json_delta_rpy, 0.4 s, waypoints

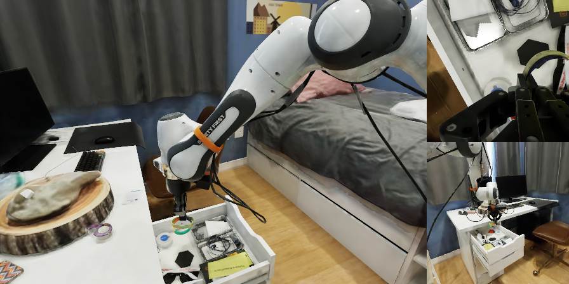R 592 309 5, 1 -2 -100, -90 43 -2, 5. Camera 1 466 531, 83 -38 -40, -43 -90 -2

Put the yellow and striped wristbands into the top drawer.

{"arm": {"position": {"x": 10.6, "y": 10.6, "z": -35.2}, "rotation": {"roll": 1.2, "pitch": 0.3, "yaw": 5.0}, "grip": 0.00}}
